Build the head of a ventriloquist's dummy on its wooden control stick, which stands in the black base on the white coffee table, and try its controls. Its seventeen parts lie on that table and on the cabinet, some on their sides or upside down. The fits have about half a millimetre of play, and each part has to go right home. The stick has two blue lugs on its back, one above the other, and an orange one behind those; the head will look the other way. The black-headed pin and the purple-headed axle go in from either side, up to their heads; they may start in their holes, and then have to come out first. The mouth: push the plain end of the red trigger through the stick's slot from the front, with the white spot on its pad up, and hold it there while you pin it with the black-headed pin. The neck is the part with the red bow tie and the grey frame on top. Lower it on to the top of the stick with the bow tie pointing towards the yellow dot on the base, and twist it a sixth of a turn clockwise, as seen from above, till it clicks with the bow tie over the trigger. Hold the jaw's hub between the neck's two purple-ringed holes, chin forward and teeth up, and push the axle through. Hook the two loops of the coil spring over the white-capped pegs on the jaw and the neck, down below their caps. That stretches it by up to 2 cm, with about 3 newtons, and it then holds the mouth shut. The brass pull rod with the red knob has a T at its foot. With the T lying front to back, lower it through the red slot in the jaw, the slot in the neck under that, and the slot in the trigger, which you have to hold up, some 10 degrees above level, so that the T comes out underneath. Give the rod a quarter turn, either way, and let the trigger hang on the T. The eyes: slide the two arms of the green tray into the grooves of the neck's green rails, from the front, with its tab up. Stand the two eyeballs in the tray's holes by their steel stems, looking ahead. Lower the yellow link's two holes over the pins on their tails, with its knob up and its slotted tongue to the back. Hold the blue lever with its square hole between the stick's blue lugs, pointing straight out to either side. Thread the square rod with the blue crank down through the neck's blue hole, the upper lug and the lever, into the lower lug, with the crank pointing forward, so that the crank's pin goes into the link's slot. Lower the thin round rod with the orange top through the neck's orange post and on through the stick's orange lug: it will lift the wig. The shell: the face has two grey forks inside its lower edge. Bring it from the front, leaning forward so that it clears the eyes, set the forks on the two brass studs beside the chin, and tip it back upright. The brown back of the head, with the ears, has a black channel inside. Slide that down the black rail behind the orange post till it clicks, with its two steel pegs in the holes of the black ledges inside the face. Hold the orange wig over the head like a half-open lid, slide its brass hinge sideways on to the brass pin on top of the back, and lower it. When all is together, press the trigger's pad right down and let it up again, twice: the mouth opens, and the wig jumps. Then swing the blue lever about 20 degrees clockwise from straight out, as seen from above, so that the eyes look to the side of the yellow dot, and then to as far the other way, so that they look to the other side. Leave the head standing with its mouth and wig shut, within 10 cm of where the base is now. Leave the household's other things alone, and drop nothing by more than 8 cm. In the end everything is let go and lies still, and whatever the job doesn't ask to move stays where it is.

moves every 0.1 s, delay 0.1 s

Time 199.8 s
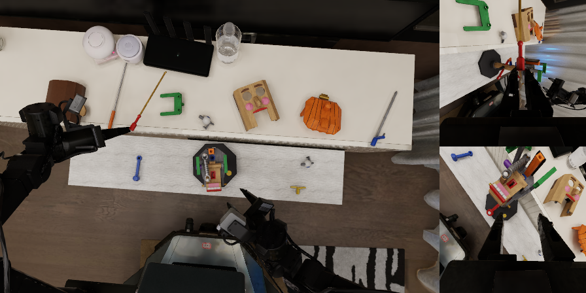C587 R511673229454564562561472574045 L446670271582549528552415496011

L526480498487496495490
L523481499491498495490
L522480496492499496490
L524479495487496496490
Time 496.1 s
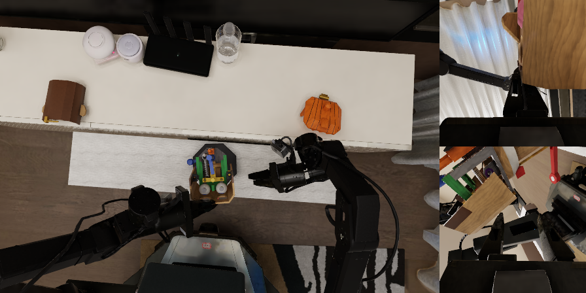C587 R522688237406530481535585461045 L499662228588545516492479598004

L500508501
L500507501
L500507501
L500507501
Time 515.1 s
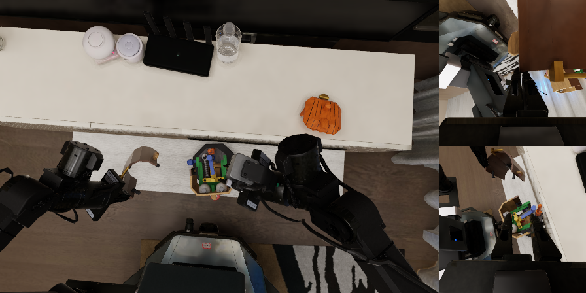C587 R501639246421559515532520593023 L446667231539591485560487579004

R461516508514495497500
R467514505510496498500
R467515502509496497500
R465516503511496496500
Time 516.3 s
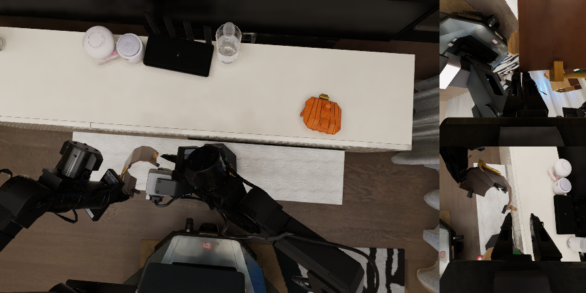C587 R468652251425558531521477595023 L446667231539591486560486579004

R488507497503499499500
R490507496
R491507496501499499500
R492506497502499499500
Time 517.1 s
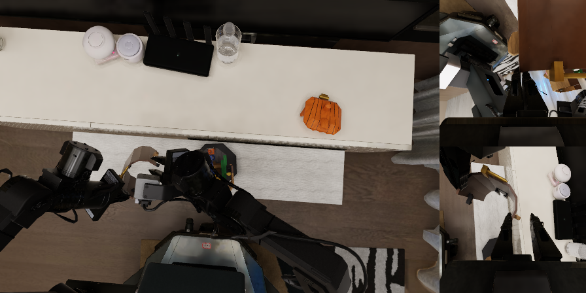C587 R462656250425558533519471594023 L446667231539591486560486579004

R499501499
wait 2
R493506502
R489511504499499500500
R488513504
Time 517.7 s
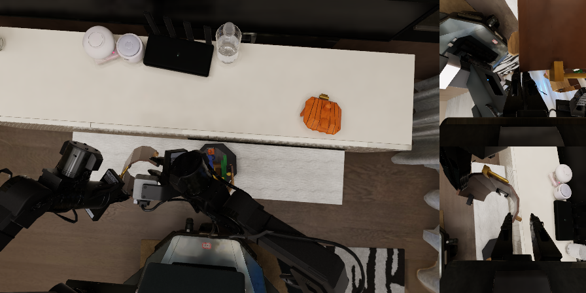C587 R461656250425558533519471594023 L446667231539591486560486579004

R489512503
R490510502
R492508502
R495506501
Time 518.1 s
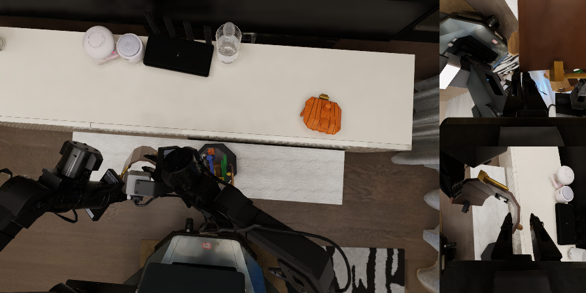C587 R457659251425558532518471594023 L446667231539591486560486579004

R495505501
R495505502
R494505502
R494506501
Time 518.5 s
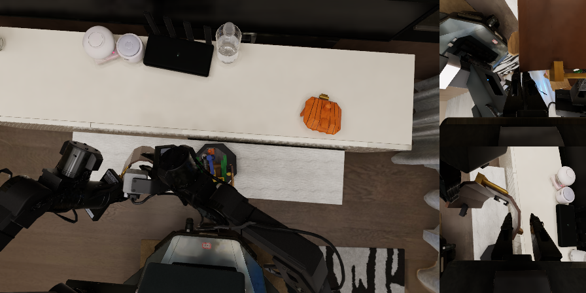C587 R455661252425558532518471594023 L446667231539591486560486579004

R496505501
R498503500
hold
hold
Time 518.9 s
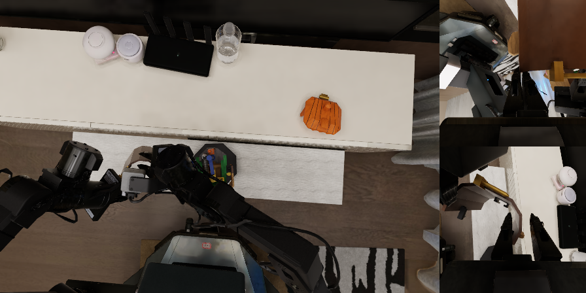C587 R454662252425558532518471594023 L446667231539591486560486579004

hold
R500501500500499501477
R500500500500499501477
R501501501500500500489
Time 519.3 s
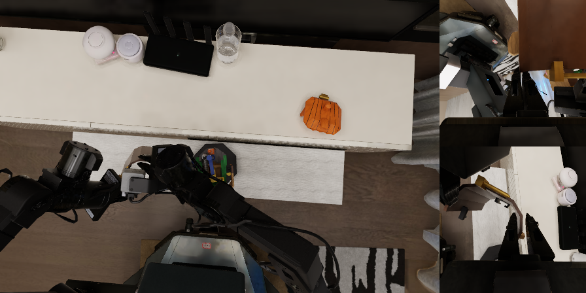C587 R454662252424557531517472594005 L446667231539591486560486579004

hold
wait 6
L500500500500500500514
L500500500500500500509
L500500500500500500506
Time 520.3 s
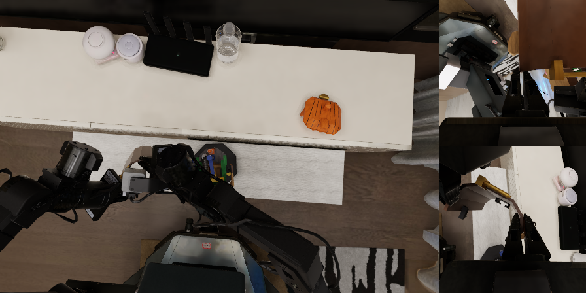C587 R454663252425558531517472594005 L446666231539591486560486579009

R498497498
R498495499
R498494499
R499495500 L497496500
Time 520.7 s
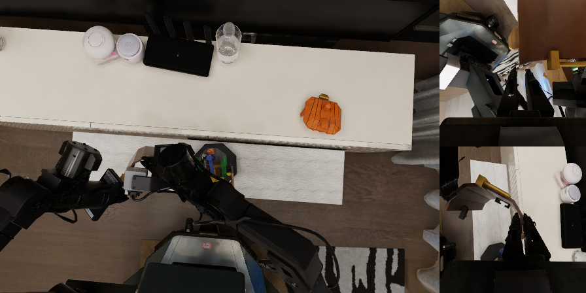C587 R455664252426559530517472595005 L446666231540591486560486579013

R499496500 L495491501
R500497501 L493486502
R500498501 L491484503
L490480503
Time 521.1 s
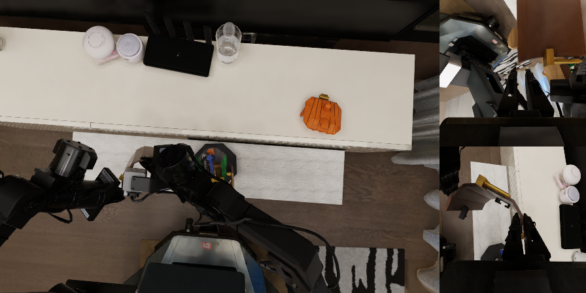C587 R454664252425559531517472595005 L444662232539591486560486579013

L489478504
L493486504
L497495502
hold
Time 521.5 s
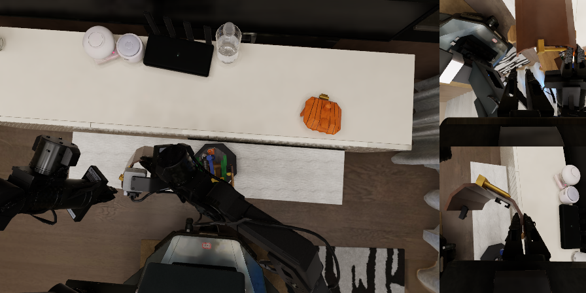C587 R454663252425559531517472594005 L442656234540591488559484579013

hold
hold
R500499500 L500486497502500497500
R501499501 L501471495506500493500
L501461494509500490500
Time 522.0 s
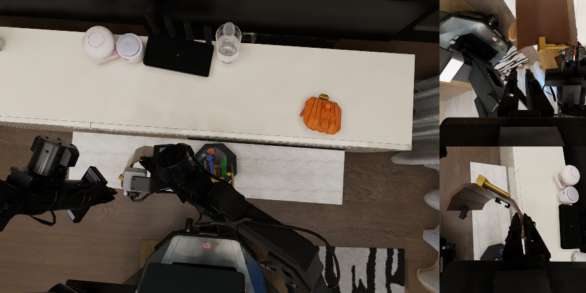C587 R454663252425558531517472594005 L442654232542590488559483579013

L501457495511500489500
L501461495510501490500
R512491497 L504459495511502488507
R523481495 L507455495513502485507
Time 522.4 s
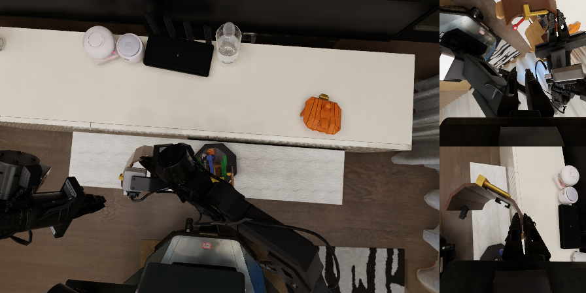C587 R455663252425559531517472594005 L443639231554584499556465575014

R537466494500502500496 L512456499513504483508
R545456493500504501496 L515460503512505482500
R544457496500505502496 L515470507510505485506
R539461498500505502496 L513479508508504489500
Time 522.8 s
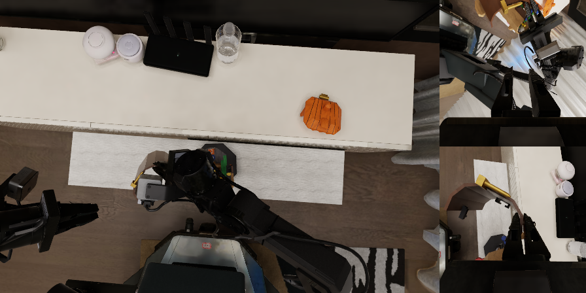C587 R468651249426559532519473594005 L448621230574567507548440564024

R535468499499506501496 L512482508507504490500
R525480499499504501496 L509488506505503493500
R523480502499505501496 L508490508504503494505
R526479505498508501496 L510488509506504492505
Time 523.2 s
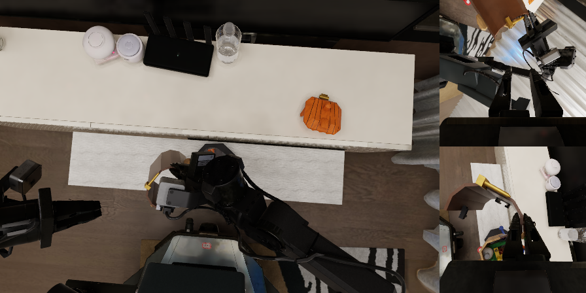C587 R477642248426558535525474593005 L452616232581559508544432558027

R529474507498509502496 L511486512507504491500
R522476508500507502496 L508490509505503494500
R522476512499509502496 L509491512506503494505
R523478516497513503496 L512489514508505491505
